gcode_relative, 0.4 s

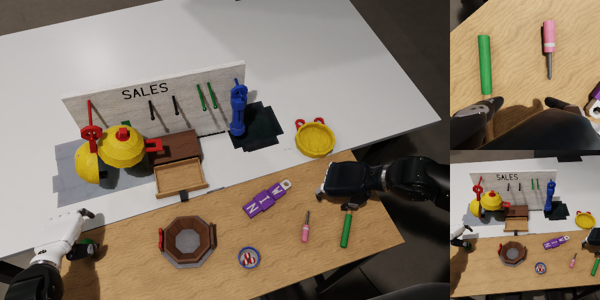R 393 -252 54, -18 17 -97, 56 83 4, 47, tips -31 77 171, -33 142 178, -32 98 117, -52 101 114, -69 103 109. L 460 290 67, 23 -31 -92, 97 1 24, 57, tips -7 76 174, -7 147 186, 6 98 122, 25 101 123, 44 103 122. Camera 141 72 862, 48 -13 -87, -25 -97 0

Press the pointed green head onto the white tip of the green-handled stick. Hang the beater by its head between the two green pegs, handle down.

T1 G91 G1 X0.0 Y0.0 Z0.0 A0.0 B0.0 C0.0 S44.3
T2 G91 G1 X-5.5 Y14.3 Z-3.7 A-2.8 B3.1 C2.7 S64.1
